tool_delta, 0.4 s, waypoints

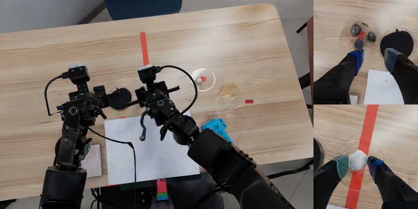R -24 702 236, -21 78 59, 94 0 34, 25. L -187 637 187, -12 88 45, 97 1 25, 28. Camera 748, 0 97 24, 100 0 0

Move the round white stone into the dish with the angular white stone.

R513497487502503499475 L500500500500500500499
